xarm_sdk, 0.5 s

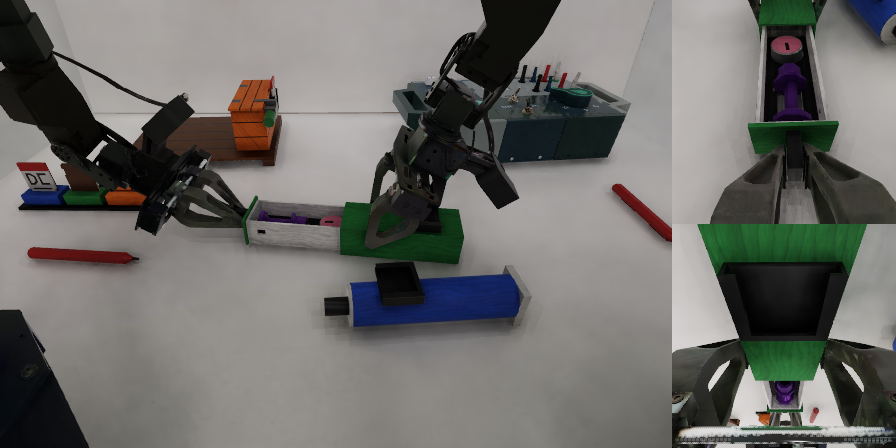R 284 -17 30, 6 42 -91, -99 14 0, 57. L 307 160 26, -10 -87 -48, -99 12 0, 9. Camera -111 29 324, 80 1 -60, 0 -100 -1
right.set_servo_cartesian([283.9, -16.6, 30.2, 180.0, 25.0, -98.2])
right.set_gripper_position(719)
left.set_servo_cartesian([307.2, 159.6, 26.1, 179.9, -61.4, -96.6])
left.set_gripper_position(108)

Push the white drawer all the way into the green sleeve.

right.set_servo_cartesian([281.8, -14.8, 30.2, 179.8, 24.9, -98.2])
right.set_gripper_position(569)
left.set_servo_cartesian([304.5, 140.4, 26.2, 180.1, -61.4, -97.3])
left.set_gripper_position(0)
